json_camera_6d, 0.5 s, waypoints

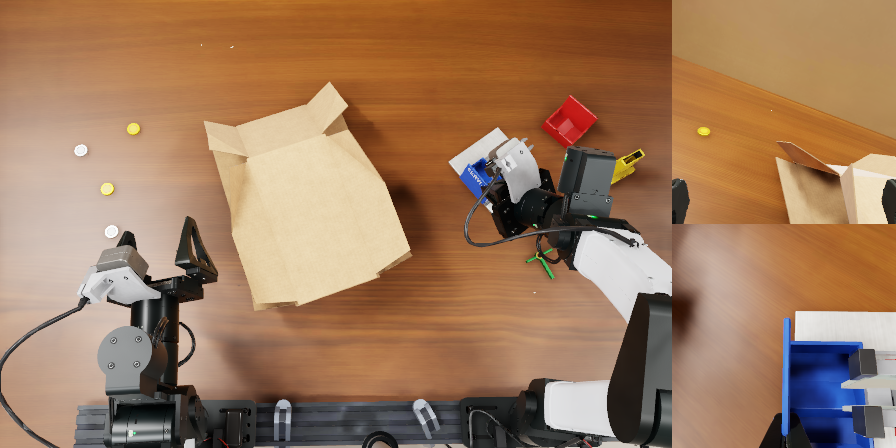R 242 -53 899, -44 -30 85, 80 -56 21, 3. L -231 13 740, -7 -93 37, 94 -19 -29, 92. Camera 896, 0 -30 -95
{"right": {"position": [0.242, -0.053, 0.899], "rotation": [-0.415, -0.769, -0.486, 0.798, -0.564, 0.212], "gripper": 0.003}, "left": {"position": [-0.231, 0.013, 0.740], "rotation": [-0.340, -0.323, -0.883, 0.937, -0.190, -0.292], "gripper": 0.092}}

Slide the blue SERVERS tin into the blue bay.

{"right": {"position": [0.256, -0.052, 0.905], "rotation": [-0.421, -0.782, -0.459, 0.809, -0.553, 0.199], "gripper": 0.000}, "left": {"position": [-0.231, 0.013, 0.740], "rotation": [-0.340, -0.323, -0.883, 0.938, -0.190, -0.291], "gripper": 0.092}}
